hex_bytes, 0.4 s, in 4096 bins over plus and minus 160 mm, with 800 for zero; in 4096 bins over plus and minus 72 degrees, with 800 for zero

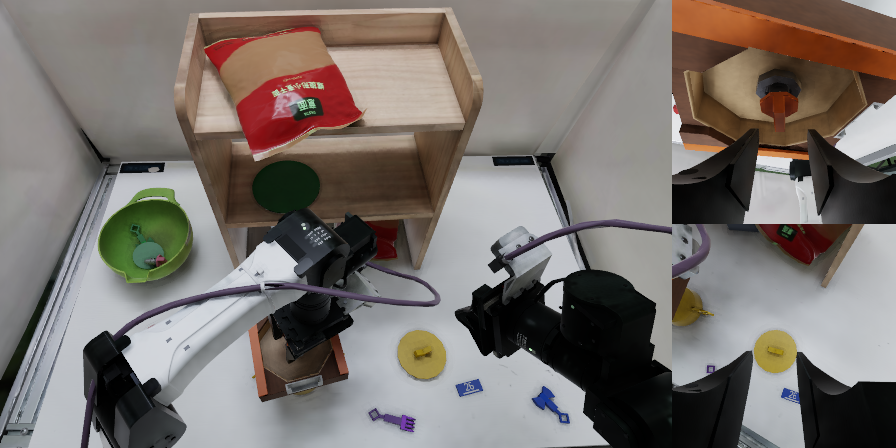R 201 550 237, -46 51 73, 85 0 53, 35. L -62 652 219, -5 100 -5, 53 -2 -85, 40. Camera 831, 1 83 56, 100 -2 0

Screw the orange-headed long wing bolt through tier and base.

8008008008008008009917FC80981D8037FB8068C2
